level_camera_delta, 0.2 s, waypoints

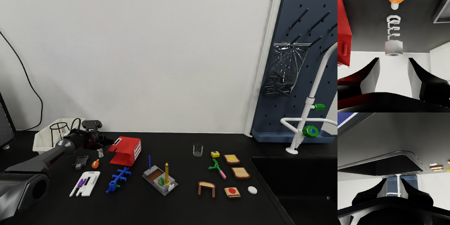R 389 428 160, 43 53 73, -86 -2 52, 25. L -345 453 672, -10 57 82, -99 0 -12, 42. Camera 531, 0 39 92, 100 0 0

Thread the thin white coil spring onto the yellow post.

R500500500500500500499 L501513500499500499501
